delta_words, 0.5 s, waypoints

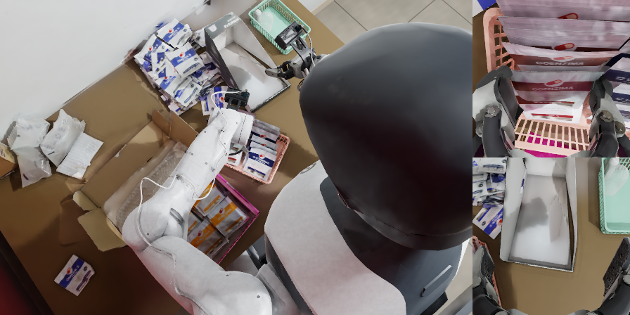R 128 931 551, -59 58 57, 71 3 70, 120. L -7 1082 372, 3 97 26, 97 4 -26, 76. Camera 1125, 0 96 26, 100 0 0

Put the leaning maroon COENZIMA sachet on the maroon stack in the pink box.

L down 3 tipaway 0 close 11
